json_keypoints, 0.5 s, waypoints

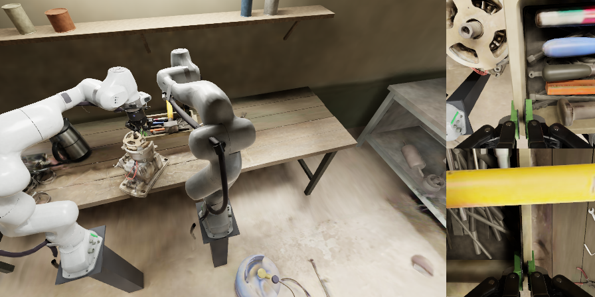R 421 -305 400, 2 4 -100, 100 -5 1, 9. L 315 -70 394, -3 0 -100, -6 -100 1, 10. Camera -520 -261 1154, 63 -17 -76, -26 -97 0
{"right": {"points": [418.6, -309.9, 519.9, 406.2, -304.1, 399.8, 435.0, -305.5, 400.3]}, "left": {"points": [319.0, -69.4, 514.3, 314.4, -84.7, 394.4, 316.2, -55.3, 394.2]}}

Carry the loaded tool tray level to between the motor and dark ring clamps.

{"right": {"points": [422.9, -232.4, 540.4, 413.1, -223.6, 420.7, 433.1, -225.0, 420.7]}, "left": {"points": [321.3, 16.0, 541.3, 319.9, 6.1, 421.3, 321.1, 26.1, 421.3]}}
